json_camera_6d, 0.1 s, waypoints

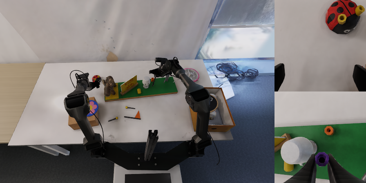R 141 -119 1038, -29 19 94, 96 0 29, 15. L -359 -32 1091, -13 7 99, 95 -27 15, 97. Camera 966, -1 -55 -84
{"right": {"position": [0.141, -0.119, 1.038], "rotation": [-0.055, -0.982, 0.181, 0.956, 0.000, 0.294], "gripper": 0.015}, "left": {"position": [-0.359, -0.032, 1.091], "rotation": [-0.280, -0.959, 0.035, 0.951, -0.272, 0.146], "gripper": 0.097}}

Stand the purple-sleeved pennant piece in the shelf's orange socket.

{"right": {"position": [0.131, -0.168, 1.037], "rotation": [-0.328, -0.938, -0.110, 0.905, -0.346, 0.249], "gripper": 0.000}, "left": {"position": [-0.357, -0.032, 1.097], "rotation": [-0.273, -0.961, 0.034, 0.953, -0.266, 0.144], "gripper": 0.098}}
